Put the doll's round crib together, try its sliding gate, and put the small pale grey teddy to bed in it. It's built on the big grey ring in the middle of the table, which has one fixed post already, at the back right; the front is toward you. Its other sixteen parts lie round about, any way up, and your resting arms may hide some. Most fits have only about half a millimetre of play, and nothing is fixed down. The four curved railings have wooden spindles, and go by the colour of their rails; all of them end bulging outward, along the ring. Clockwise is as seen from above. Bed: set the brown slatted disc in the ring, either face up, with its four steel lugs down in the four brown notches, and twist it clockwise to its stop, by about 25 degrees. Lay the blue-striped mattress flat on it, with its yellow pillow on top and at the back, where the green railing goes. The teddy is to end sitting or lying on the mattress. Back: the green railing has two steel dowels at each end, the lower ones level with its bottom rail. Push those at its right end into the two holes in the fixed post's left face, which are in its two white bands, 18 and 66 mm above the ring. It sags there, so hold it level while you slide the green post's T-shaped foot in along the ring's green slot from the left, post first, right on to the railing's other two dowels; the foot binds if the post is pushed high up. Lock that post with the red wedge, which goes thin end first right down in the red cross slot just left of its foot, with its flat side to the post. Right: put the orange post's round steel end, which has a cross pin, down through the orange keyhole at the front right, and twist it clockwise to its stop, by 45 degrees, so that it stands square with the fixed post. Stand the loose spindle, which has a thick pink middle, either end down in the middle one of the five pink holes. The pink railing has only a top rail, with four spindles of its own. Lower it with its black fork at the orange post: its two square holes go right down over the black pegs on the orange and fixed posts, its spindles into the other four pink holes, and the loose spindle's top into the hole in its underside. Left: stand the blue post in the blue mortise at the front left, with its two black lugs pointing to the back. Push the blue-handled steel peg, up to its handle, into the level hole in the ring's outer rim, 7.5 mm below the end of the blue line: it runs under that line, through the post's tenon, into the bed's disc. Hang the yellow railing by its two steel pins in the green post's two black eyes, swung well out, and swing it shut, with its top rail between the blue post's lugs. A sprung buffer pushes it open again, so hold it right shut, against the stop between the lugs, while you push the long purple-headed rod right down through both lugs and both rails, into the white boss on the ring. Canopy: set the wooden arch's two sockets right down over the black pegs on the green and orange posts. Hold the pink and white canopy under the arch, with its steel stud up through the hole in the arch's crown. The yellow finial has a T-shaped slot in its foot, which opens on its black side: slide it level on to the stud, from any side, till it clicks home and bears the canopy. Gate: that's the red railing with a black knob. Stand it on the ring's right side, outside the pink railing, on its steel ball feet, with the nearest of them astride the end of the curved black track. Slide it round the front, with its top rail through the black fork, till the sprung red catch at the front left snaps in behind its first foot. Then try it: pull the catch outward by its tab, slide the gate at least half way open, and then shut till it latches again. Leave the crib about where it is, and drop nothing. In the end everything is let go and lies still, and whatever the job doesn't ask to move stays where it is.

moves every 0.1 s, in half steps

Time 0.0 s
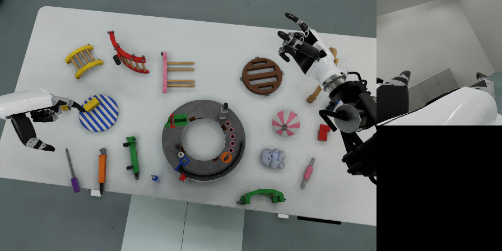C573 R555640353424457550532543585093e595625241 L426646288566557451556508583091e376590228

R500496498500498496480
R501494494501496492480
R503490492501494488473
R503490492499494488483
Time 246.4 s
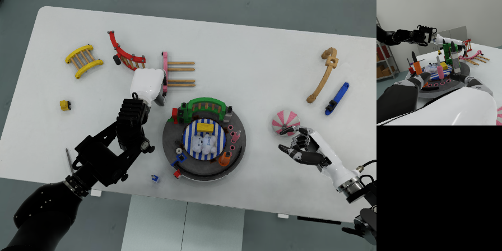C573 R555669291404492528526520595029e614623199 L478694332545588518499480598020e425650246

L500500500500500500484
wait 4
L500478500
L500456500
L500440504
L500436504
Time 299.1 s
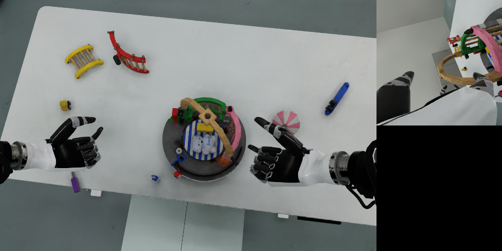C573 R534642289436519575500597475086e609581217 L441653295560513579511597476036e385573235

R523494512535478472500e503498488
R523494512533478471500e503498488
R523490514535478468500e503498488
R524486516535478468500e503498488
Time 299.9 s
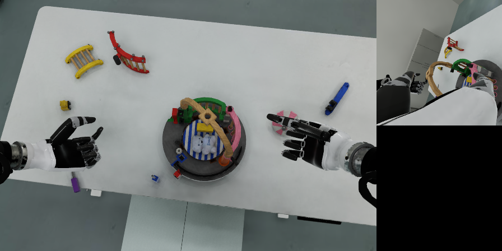C573 R544636296423519560545583532086e610580213 L441653295560513579511597476036e385573235

R524474520533482467500e503500488
R522474518531482467500e503500488
R520470518533482467500e503500488
R520468518531484467500e503500488
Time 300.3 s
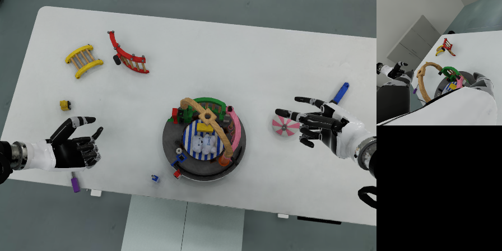C573 R548630300421525555558559556086e610580211 L441653295560513579511597476036e385573235

R520468516529486469500e503500488
R518466516527486469500e503500488
R517468514525488471500e503500490
R515466513526490473500e503500490
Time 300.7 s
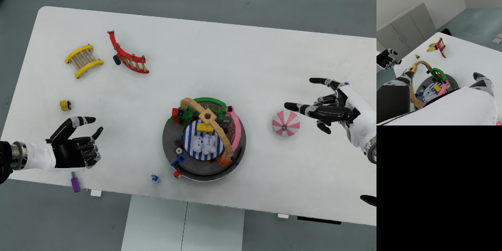C573 R551623303422532554562533571086e611580209 L441653295560513579511597476036e385573235

R513468511524490474500e503500490
R513470511520492476500e501500492
R511472509518494480500e501502494
R509474507516494482500e501502494
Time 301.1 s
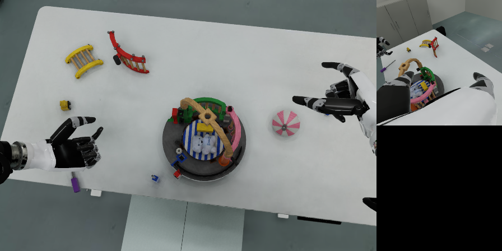C573 R553617305425537554562511578086e611580208 L441653295560513579511597476036e385573235

R507478505513496485500e501500494
R506482503511498489500e502500496
R504486504509498491500e502500496
R502490502506498495500e502502498
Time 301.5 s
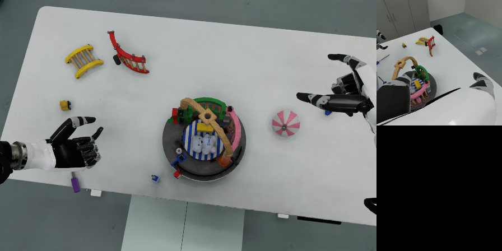C573 R554614306426539555560501580086e611580207 L441653295560513579511597476036e385573235

R502496500e500500498
hold
hold
hold
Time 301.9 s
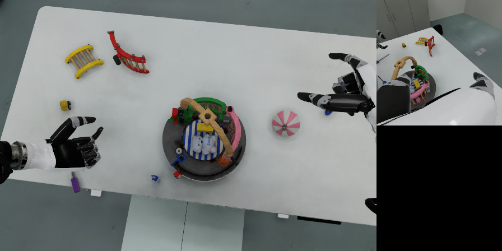C573 R554614306426539555560500580086e611580207 L441653295560513579511597476036e385573235

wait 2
R500498504e498498502
R506494516506500495500e499498506
R511488531511498491500e497498512
R516488545517496486500e496498518
